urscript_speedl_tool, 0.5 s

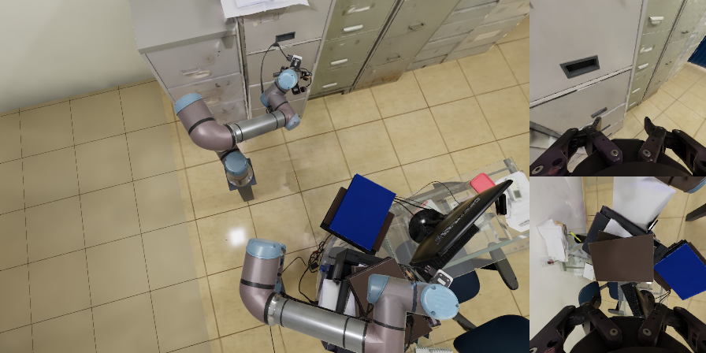R 506 970 -181, 33 93 -15, -26 25 93, 88. L 168 1254 867, 24 73 64, 94 0 -34, 86. Camera 2306, 0 97 24, 100 0 0

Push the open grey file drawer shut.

speedl(in_tool([0.000, 0.000, 0.000, 0.00, 0.00, 0.00]), a=5) # right
rq_move(0) # right
speedl(in_tool([0.001, -0.001, 0.002, 0.00, 0.00, 0.00]), a=5) # left
rq_move(1) # left
